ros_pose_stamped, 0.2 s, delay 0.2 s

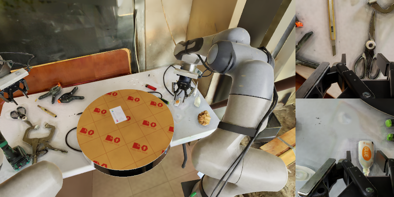R 538 -333 25, -53 34 -78, 57 82 -3, 49. L 596 533 119, -10 -10 -99, -73 68 1, 57. Camera -187 -10 865, 67 -12 -73, -17 -99 0
right_pose: {position: {x: 0.5384, y: -0.3329, z: 0.0253}, orientation: {x: -0.286, y: -0.898, z: -0.086, w: 0.324}}
right_gripper: {position: 0.0493}
left_pose: {position: {x: 0.5964, y: 0.5328, z: 0.1194}, orientation: {x: 0.396, y: -0.915, z: 0.025, w: 0.066}}
left_gripper: {position: 0.0565}

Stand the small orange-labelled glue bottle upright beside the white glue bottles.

right_pose: {position: {x: 0.5457, y: -0.3297, z: 0.0165}, orientation: {x: -0.289, y: -0.894, z: -0.105, w: 0.327}}
right_gripper: {position: 0.0093}
left_pose: {position: {x: 0.5964, y: 0.5328, z: 0.1196}, orientation: {x: 0.397, y: -0.915, z: 0.024, w: 0.066}}
left_gripper: {position: 0.0563}
